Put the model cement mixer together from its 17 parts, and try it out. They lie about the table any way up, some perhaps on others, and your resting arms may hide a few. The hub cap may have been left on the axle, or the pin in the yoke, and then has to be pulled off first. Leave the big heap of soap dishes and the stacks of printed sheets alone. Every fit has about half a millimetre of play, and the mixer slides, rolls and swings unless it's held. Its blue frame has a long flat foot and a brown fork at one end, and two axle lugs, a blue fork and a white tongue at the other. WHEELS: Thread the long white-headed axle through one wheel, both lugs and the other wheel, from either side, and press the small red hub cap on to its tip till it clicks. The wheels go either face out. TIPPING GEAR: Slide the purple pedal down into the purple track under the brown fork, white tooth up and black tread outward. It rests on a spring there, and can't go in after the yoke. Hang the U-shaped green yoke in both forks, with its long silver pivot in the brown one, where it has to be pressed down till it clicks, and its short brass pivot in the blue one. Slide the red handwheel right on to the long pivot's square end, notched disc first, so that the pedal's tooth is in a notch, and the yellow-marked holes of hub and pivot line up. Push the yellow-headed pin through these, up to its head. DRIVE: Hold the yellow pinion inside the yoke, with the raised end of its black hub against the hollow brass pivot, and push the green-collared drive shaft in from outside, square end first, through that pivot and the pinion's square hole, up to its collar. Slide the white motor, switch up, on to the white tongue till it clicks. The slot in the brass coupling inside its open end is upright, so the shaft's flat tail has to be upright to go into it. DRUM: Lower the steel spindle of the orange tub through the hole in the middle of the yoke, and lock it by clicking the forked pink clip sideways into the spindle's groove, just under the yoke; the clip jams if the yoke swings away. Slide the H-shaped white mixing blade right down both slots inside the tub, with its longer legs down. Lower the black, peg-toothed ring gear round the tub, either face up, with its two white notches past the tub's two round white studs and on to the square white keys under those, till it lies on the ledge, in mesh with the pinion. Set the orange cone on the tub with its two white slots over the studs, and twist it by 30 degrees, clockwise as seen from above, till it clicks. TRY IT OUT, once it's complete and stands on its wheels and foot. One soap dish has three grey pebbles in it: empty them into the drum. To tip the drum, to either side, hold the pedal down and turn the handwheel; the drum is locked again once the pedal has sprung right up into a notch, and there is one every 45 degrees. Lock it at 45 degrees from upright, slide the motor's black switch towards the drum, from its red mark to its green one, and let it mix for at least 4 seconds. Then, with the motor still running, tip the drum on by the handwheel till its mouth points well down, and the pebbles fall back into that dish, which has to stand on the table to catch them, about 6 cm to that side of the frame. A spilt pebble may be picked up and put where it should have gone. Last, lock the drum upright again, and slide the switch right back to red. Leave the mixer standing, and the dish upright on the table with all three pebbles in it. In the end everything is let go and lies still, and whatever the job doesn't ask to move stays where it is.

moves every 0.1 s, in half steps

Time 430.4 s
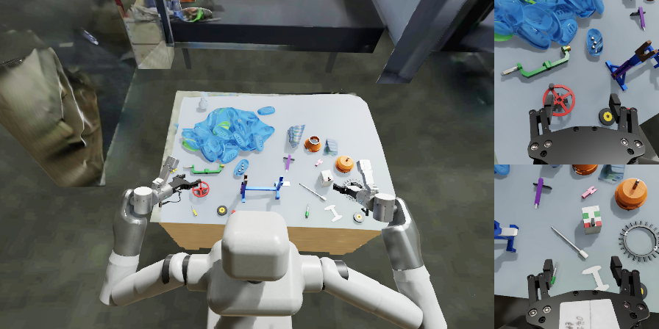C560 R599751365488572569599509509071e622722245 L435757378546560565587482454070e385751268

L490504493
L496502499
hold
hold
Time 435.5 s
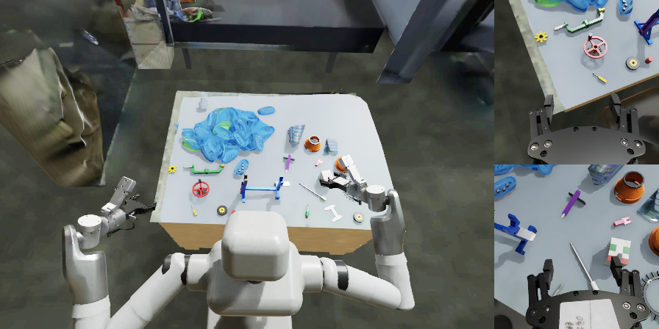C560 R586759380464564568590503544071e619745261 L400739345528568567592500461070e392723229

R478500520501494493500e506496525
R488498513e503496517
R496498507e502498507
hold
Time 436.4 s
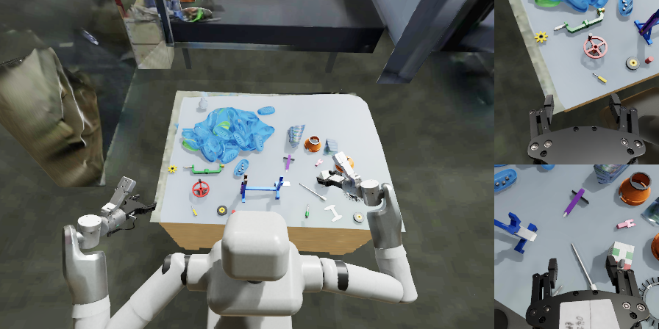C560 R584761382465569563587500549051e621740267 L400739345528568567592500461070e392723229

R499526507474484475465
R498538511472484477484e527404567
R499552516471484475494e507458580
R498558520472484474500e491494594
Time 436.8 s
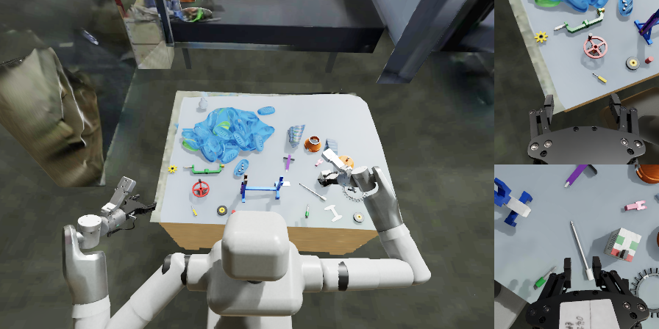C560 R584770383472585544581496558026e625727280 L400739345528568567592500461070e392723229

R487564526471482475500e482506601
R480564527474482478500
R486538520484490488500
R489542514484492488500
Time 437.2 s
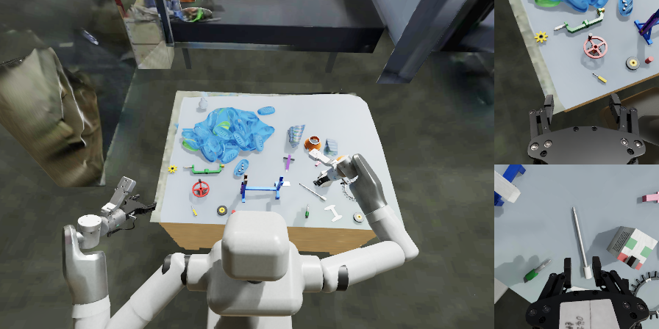C560 R582782387481594527575496566026e622727296 L400739345528568567592500461070e392723229

R493554516480488484500
R489546512483488486500
R492538512485490486500
R496540510485492486500
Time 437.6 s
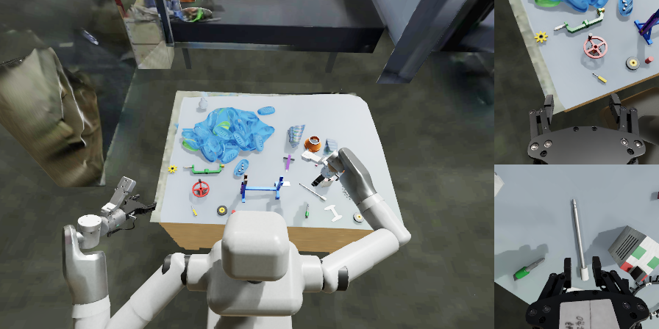C560 R581792389489598514570497571026e618725306 L400739345528568567592500461070e392723229

R490540507484490488500
R495528506488492492500
R495522506490494493500
R499520504491494492500e484472532
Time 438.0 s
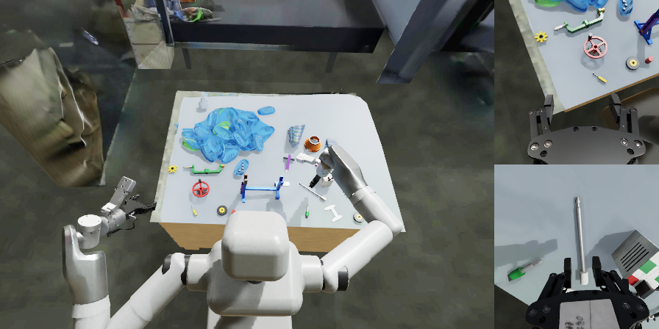C560 R580798389495600505566500575026e614724314 L400739345528568567592500461070e392723229

R497518503491494492500e484470529
R504512504494496492500
R497512503494496495500
R497514500494496495500
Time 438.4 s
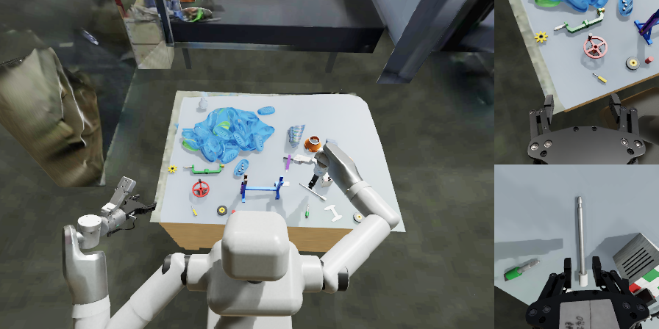C560 R581801390500600500564500576026e611720318 L400739345528568567592500461070e392723229

R496512502494494495500e482478525
R499510501494496497500e485474522
R504502504
hold
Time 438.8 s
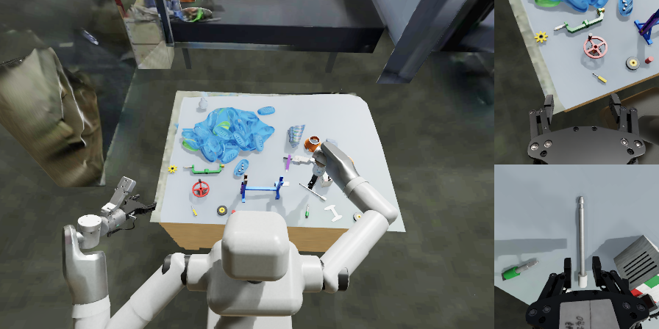C560 R581803390501600497563501577026e609717321 L400739345528568567592500461070e392723229

hold
R496500502
hold
hold
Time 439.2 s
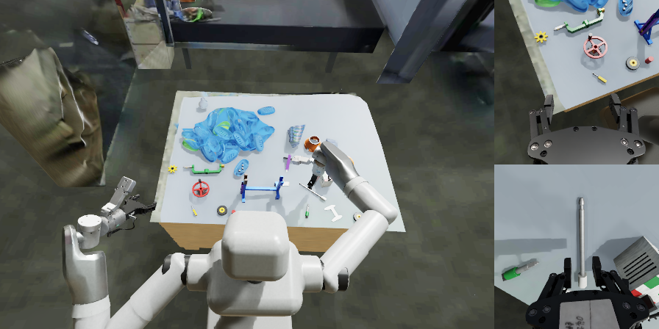C560 R580803390501600497563501578026e608717322 L400739345528568567592500461070e392723229

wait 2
R499522499
R497538500
R497538494
R496532496
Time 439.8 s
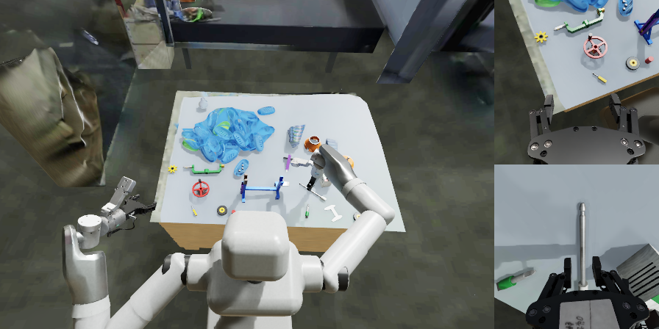C560 R580808390502600497563501578026e608720322 L400739345528568567592500461070e392723229

R499528499
R498526496
R500522497e496500504
R499518499e495496506
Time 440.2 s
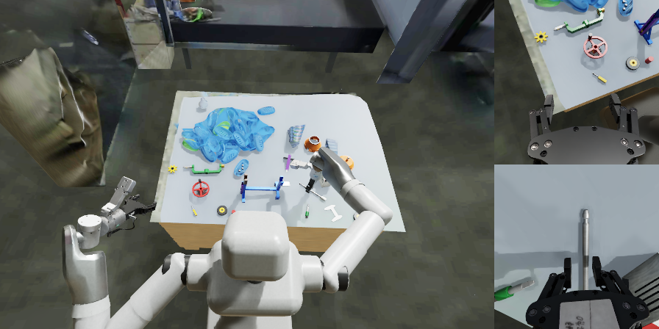C560 R580813390501600497563502578026e607722322 L400739345528568567592500461070e392723229

R503512500
R500510500
R500514497
R500512497499502501491
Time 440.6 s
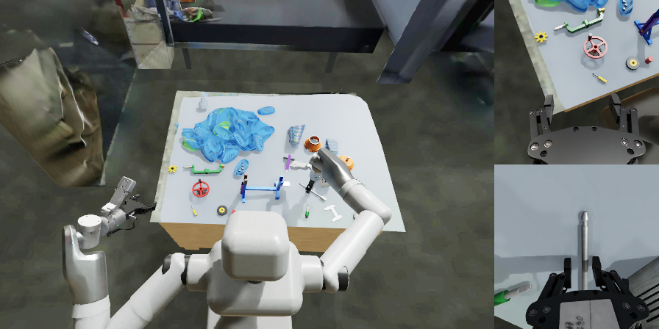C560 R580815390501600497563501578025e606722323 L400739345528568567592500461070e392723229

R499508499499502501491
R500506500500500500487
R499506499500500500492
R499504499500500500486
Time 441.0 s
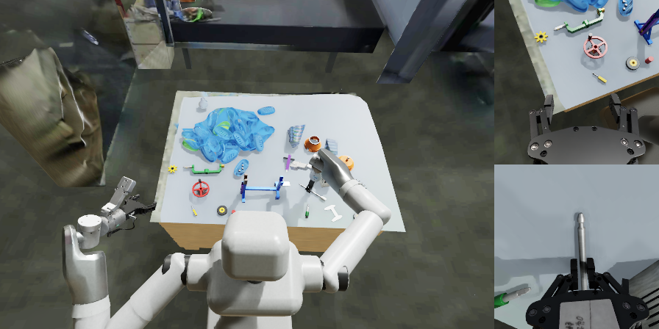C560 R580816390501600497563502577010e606723323 L400739345528568567592500461070e392723229

R499502499500500500490e499492504
R499500499500500500494e499490504
R501500499500498500494
R500500500500498500494
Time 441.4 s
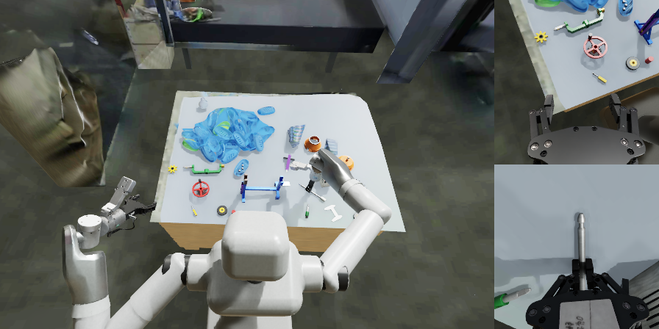C560 R580816390501600497563502578008e606721323 L400739345528568567592500461070e392723229

hold
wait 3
R500482500
R500466500
R501454501
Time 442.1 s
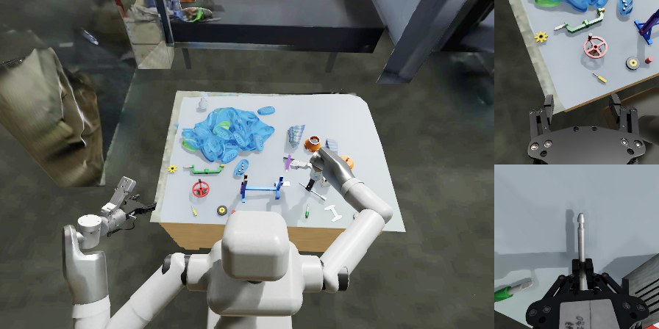C560 R580812390501600497563502578008e607719323 L400739345528568567592500461070e392723229

R503454500
R503472500
R501490501
hold
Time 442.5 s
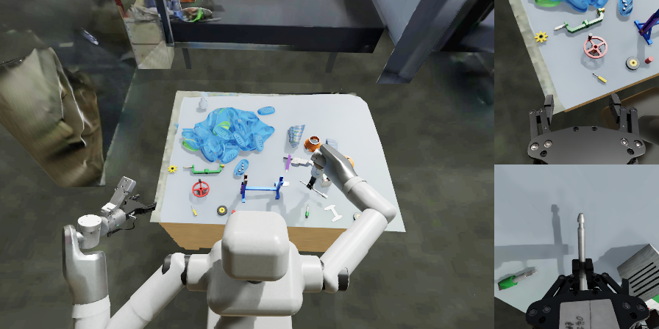C560 R580807390501600497563502578008e608717323 L400739345528568567592500461070e392723229

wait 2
Le501504499
L500504503503500494500e504510498
L504510507505500489500e506522500
L506518508507500481500e507532501
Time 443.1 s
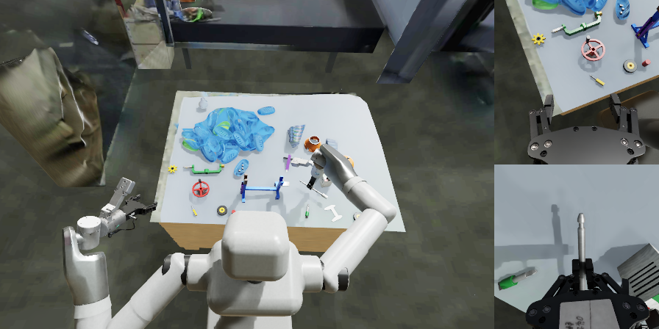C560 R580807390501600497563502578008e608717323 L400740346532566568592496461070e393726230

L509522514508502477500e509540505
L516526518509504473500e509546508
L523530522512506470500e512554511
L530534526513506466500e516562515
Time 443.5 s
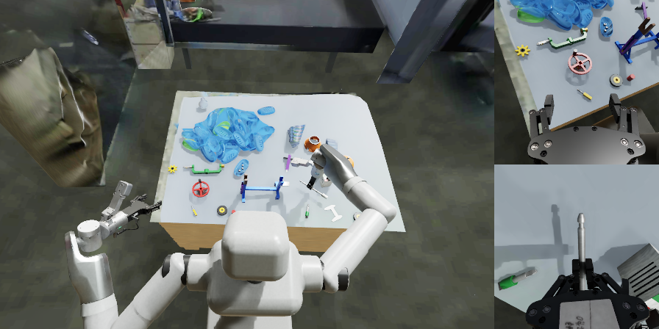C560 R580807390501600497563502578008e608717323 L404746350545554571589482457070e395735231

L538536530513508463500e516566521
L549536535514510461500e518568528
L561534541516512460500e519570532
L575530543516514460500e521570539
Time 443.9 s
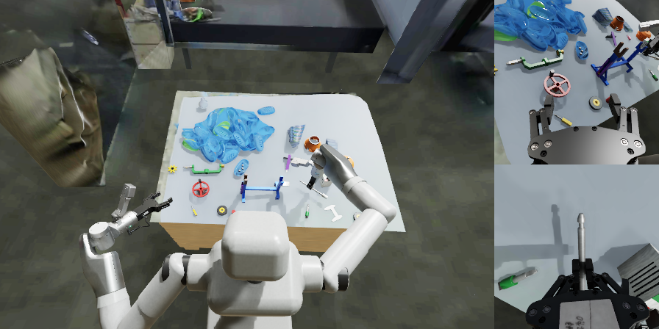C560 R580807390501600497563502578008e608717323 L414753357562532572578464448070e398748237

L585524544517516461500e521568545
L595518543516518463500e523566549
L603514542515520464500e523562555
L607504541516522466500e522556559
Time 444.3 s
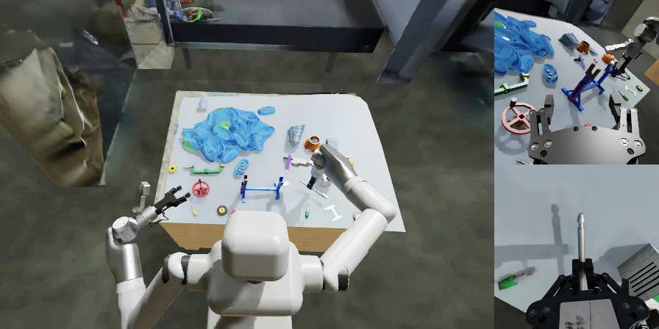C560 R580807390501600497563502578008e608717323 L433756365576507565560453435070e403760246

L610498535516522468500e520550560
L608494528515522473500e520544557
L605490522512522476500e519536556
L595488518511520480500e516530553
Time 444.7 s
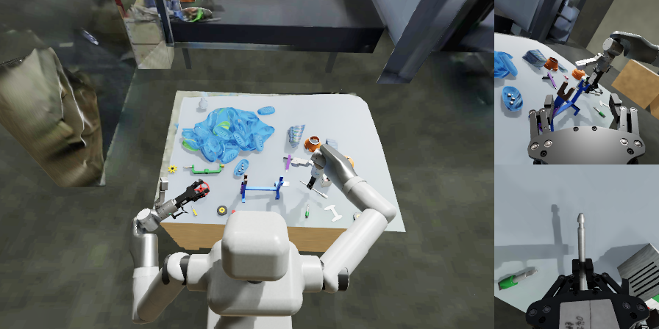C560 R580807390501600497563502578008e608717323 L454756370584487553540451423070e407768256

L584486513511518483500e514524546
L568486507510516487500e512518539
L551488504505512491500e509514528
L531492502504506496500e506508517
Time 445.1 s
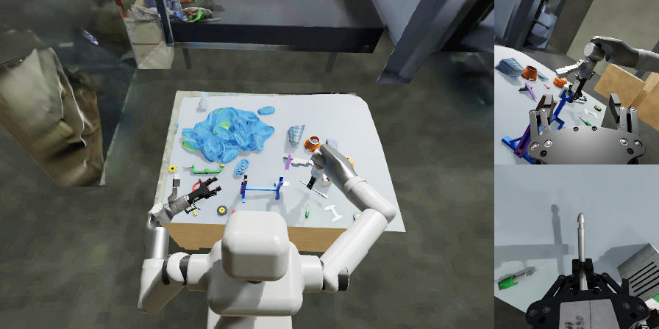C560 R580807390501600497563502578008e608717323 L466753371587477543529452417070e409772263

L513498501e502504507
hold
hold
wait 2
R496480499503506514494
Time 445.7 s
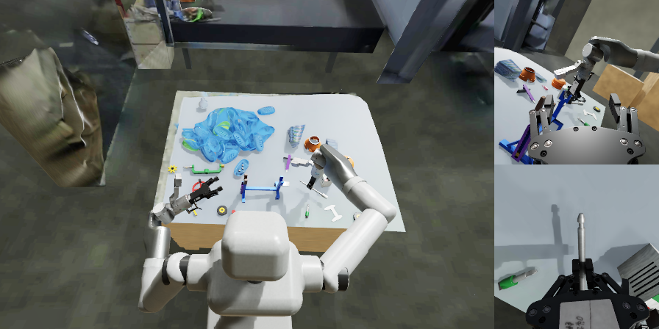C560 R579807389499600497563503577008e608717321 L467753371587477543528452417070e409772263

R490460499506512528494
R484446502511516532494
R473442499511516532494
R462440494509514534494
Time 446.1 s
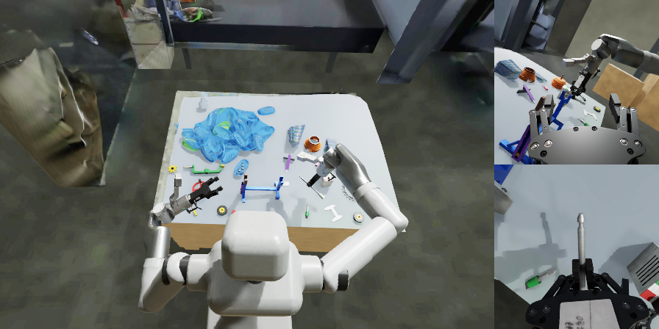C560 R575796389477597504569513571008e615717313 L467753371587477543528452417070e409772263

R459440494509514534494
R452440493511514532494
R446438490511514532494
R437436488509514534494
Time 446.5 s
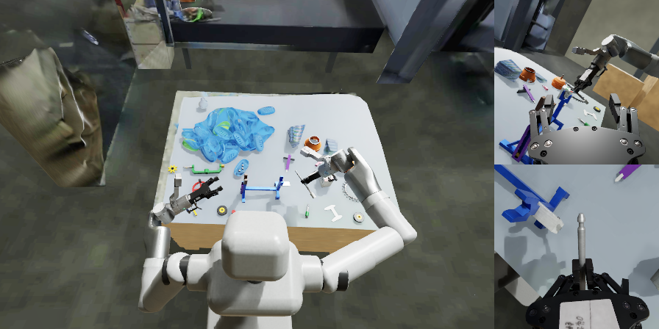C560 R564784387455588514572526565008e620719304 L467753371587477543528452417070e409772263

R435436488508514532494e517500461
R429438488509514531494e515498464
R428436489512514531494
R423436488511512532494
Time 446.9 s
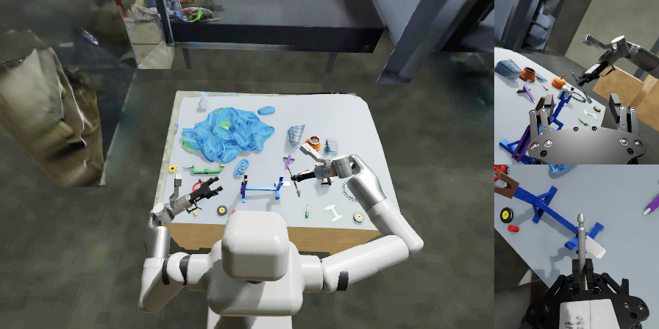C560 R549771385438574526571538559008e623720297 L467753371587477543528452417070e409772263

R422440487508512532494
R418442488509514534494
R418444488511514532494
R418446488509512531494
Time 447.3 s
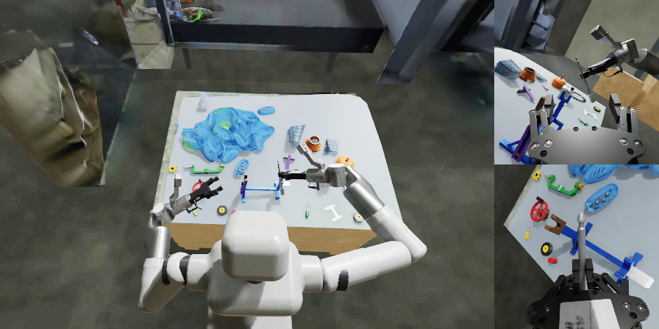C560 R532758384426555538566551555008e624721293 L467753371587477543528452417070e409772263

R416446490508512532494
R416450493508512532494
R415452494508512532494
R421458497509512531494
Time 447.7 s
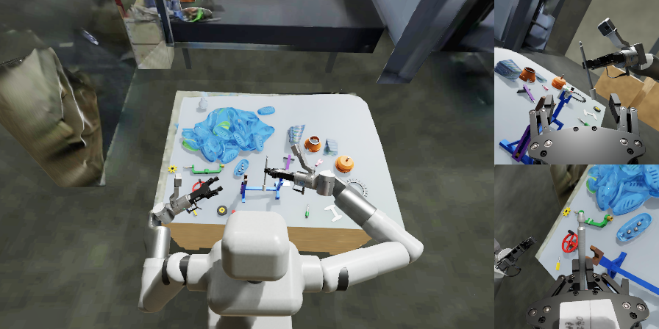C560 R516748384420534549558562553008e624724294 L467753371587477543528452417070e409772263

R428464498508512529494
R449478496503506520494
R446478499503506523494e481542520
R445472509506512528494e477552525
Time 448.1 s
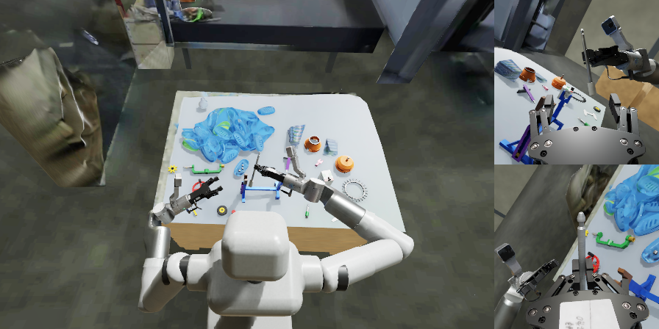C560 R505741385419518556551568552008e621729298 L467753371587477543528452417070e409772263

R453482500505506521494
R462488503503506517494
R466486509503508520494
R465490505503506520494
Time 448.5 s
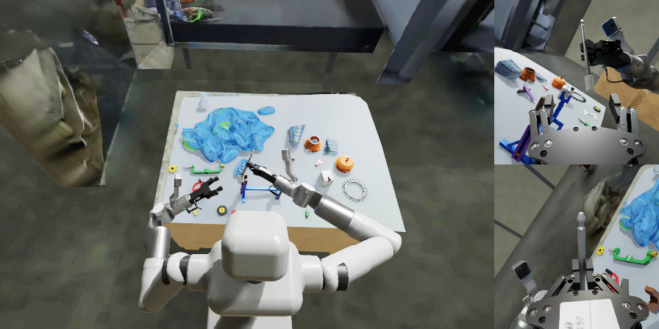C560 R498738386421504561544573552008e617737302 L467753371587477543528452417070e409772263

R475494506503504514494
R482496508502504513494
R485496510502506513494
R485500508502504510494
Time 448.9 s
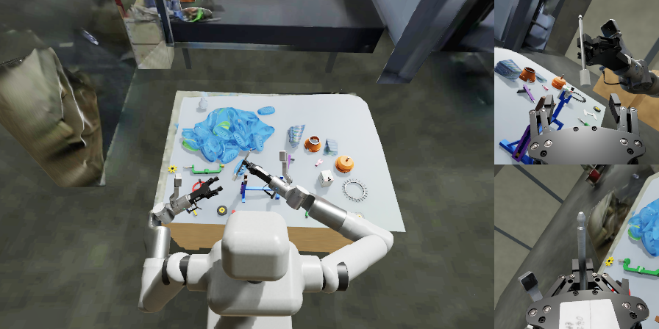C560 R494737387423496563539575553008e613741304 L467753371587477543528452417070e409772263

R485500508502504510494
R489498509502504510494
R487498507500504508494
R489498509502504507494
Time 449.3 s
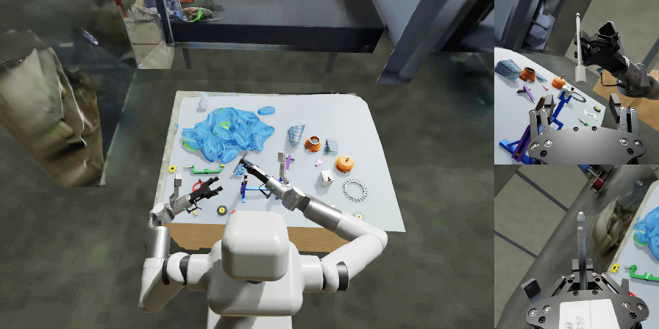C560 R492736389425491565536577553008e610745306 L467753371587477543528452417070e409772263

R493500504
R497502503
hold
hold
hold
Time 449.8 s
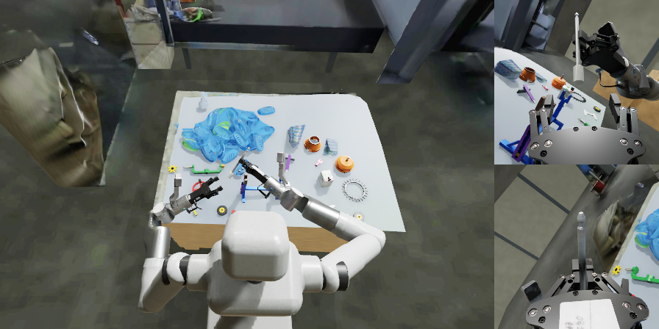C560 R491736389425490566536577553008e609746306 L467753371587477543528452417070e409772264

L520492514500502500462
L536488523500502500462
L535484519500504500473
L529488513500502500492
